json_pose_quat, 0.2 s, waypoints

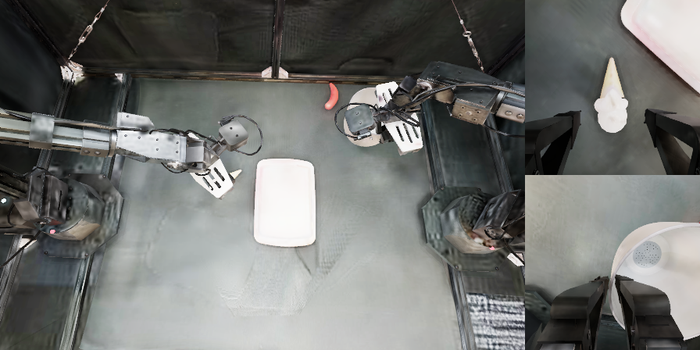R 175 -242 134, 4 1 -100, 97 24 4, 5. L 91 131 73, 19 -22 -96, -76 -65 0, 60. Camera -171 26 769, 36 0 -93, 3 -100 1
{"right": {"position": [0.175, -0.242, 0.134], "rotation": [0.014, 0.615, 0.788, 0.016], "gripper": 0.005}, "left": {"position": [0.091, 0.131, 0.073], "rotation": [0.062, 0.898, -0.414, 0.134], "gripper": 0.060}}

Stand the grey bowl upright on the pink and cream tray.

{"right": {"position": [0.123, -0.187, 0.134], "rotation": [0.016, 0.532, 0.847, 0.016], "gripper": 0.000}, "left": {"position": [0.094, 0.132, 0.070], "rotation": [0.061, 0.899, -0.414, 0.131], "gripper": 0.061}}
